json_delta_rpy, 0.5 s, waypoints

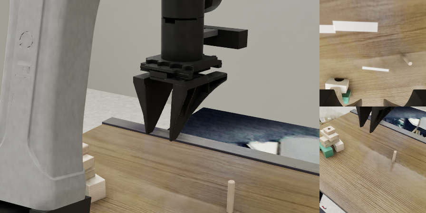R 304 42 116, -1 0 -100, -18 -98 1, 39. Camera -187 -228 337, 83 46 -32, 48 -87 0

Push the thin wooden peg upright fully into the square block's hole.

{"arm": {"position": {"x": 30.0, "y": -86.3, "z": -21.0}, "rotation": {"roll": 0.1, "pitch": -0.7, "yaw": 2.0}}}
